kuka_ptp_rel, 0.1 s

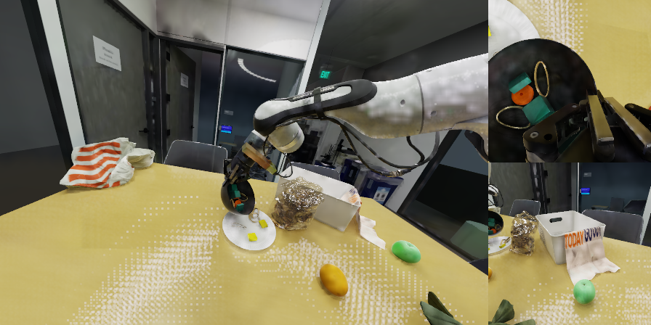R joints 18 32 21 -85 19 127 19, 566 505 181, -10 48 -87, -8 87 49, 6. Camera 87 515 444, 94 -13 -32, -8 -98 17

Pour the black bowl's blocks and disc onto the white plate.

PTP_REL {A1 0.07, A2 0.01, A3 -0.10, A4 0.04, A5 0.18, A6 -0.06, A7 -0.14}
GRIP(0.0)
